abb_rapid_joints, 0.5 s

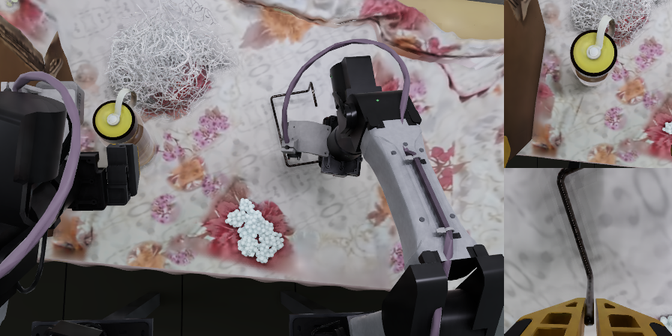R joints 5 103 77 -65 0 -76, 322 -197 89, -1 1 -100, 99 -15 -1, 5. L joints -16 77 99 -85 -6 -14, 271 173 321, 48 -1 -88, 1 -100 2, 94. Camera 155 3 851, 19 -7 -98, -2 -100 7
T_ROB_R: MoveAbsJ [5.4,102.7,77.0,-64.9,-0.4,-75.6], vmax, fine, tool0;
T_ROB_R: g_MoveTo 4.6;
T_ROB_L: MoveAbsJ [-15.8,77.0,99.4,-84.6,-6.4,-14.4], vmax, fine, tool0;
T_ROB_L: g_MoveTo 94.0;

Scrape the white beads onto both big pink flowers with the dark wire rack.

T_ROB_R: MoveAbsJ [5.4,104.3,72.6,-58.9,-0.7,-75.6], vmax, fine, tool0;
T_ROB_R: g_MoveTo 0.0;
